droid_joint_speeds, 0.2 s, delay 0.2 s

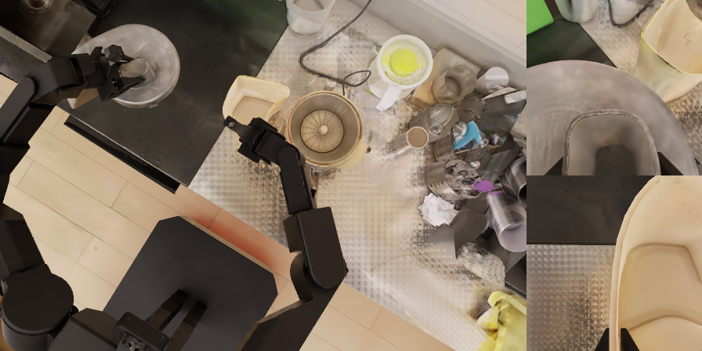R joints -71 6 83 -49 -56 44 42, 546 80 181, 9 51 -86, 100 -1 10, 5. L joints 48 -61 -31 89 77 -22 -61, 514 345 376, 61 -46 -65, -61 -80 0, 43. Camera 386 -72 1392, 7 4 -100, 52 -86 0

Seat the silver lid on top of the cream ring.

[-0.02, -0.02, -0.02, 0.02, -0.02, 0.01, 0.03, 1.00, 0.00, 0.00, 0.00, 0.00, 0.00, 0.00, 0.00, 1.00]
